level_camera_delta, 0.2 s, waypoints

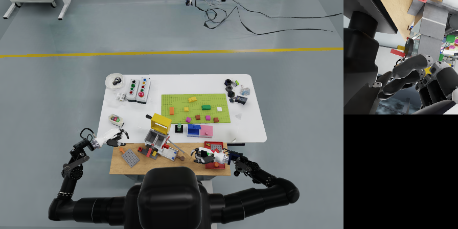R 114 948 217, -81 -54 -21, -46 38 80, 24, tips -71 111 181, -80 165 200, -69 120 145, -87 120 134, -108 124 126. L -252 969 317, 90 33 -29, 23 20 95, 33, tips -1 139 171, 4 196 183, 17 143 132, 32 153 122, 53 161 116. Camera 1193, 0 89 45, 100 0 0

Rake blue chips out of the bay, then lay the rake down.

R538540500523498479481t500500500 L464527492515493524505t500501500i500500500r500500500
